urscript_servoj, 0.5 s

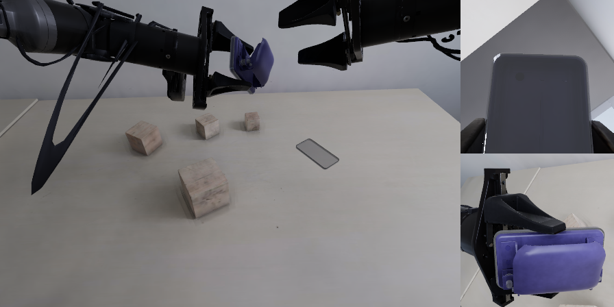R joints -1 86 -64 76 64 -50, 350 -121 321, 38 86 -34, 50 -50 -70, 91. L joints -22 109 -80 -84 55 -33, 374 -40 268, 15 -94 -30, 78 -7 62, 58. Camera -6 -22 439, 71 1 -70, 0 -100 -2
servoj([-0.0221, 1.5060, -1.1205, 1.3206, 1.1092, -0.8809]) # right
rq_move(22) # right
servoj([-0.3760, 1.9044, -1.3984, -1.4706, 0.9647, -0.5749]) # left
rq_move(108) # left

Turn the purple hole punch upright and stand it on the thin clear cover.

rq_move(21) # right
servoj([-0.3675, 1.8999, -1.4150, -1.5027, 1.0013, -0.6282]) # left
rq_move(142) # left
